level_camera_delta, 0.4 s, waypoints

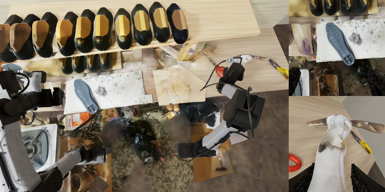R 566 787 411, 72 38 58, 66 -62 -42, 47. L -385 562 183, -3 87 49, 100 1 5, 94. Camera 878, 0 96 30, 100 0 0

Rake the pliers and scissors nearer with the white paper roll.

R528467496506487496457 L500500500
